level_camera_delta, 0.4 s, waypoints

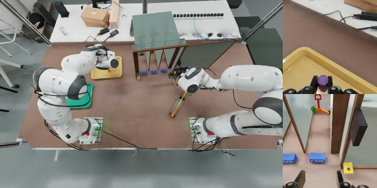R 281 880 496, -10 69 72, 99 0 14, 52. L -385 926 684, -49 64 58, 75 -2 66, 17. Camera 1051, -1 95 32, 100 2 0

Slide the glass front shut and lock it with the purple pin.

R560417524498500499499 L500500500500500500483
